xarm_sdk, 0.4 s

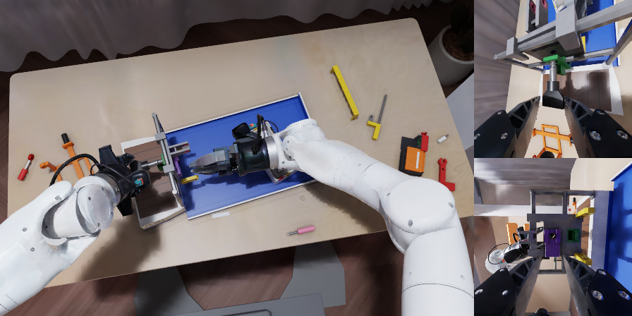R 440 67 142, -4 100 -1, 0 -1 -100, 38. L 458 209 149, 51 -21 -83, -86 -15 -49, 35. Camera 172 15 999, 31 -4 -95, -14 -99 0
right.set_servo_cartesian([440.4, 66.6, 142.2, -90.6, 0.2, 2.6])
right.set_gripper_position(372)
left.set_servo_cartesian([457.8, 209.2, 148.7, -149.3, -14.7, -89.0])
left.set_gripper_position(349)

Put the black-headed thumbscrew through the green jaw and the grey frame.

right.set_servo_cartesian([440.5, 66.5, 142.0, -90.6, 0.1, 2.6])
right.set_gripper_position(365)
left.set_servo_cartesian([458.2, 203.2, 148.2, -149.3, -14.8, -89.1])
left.set_gripper_position(0)
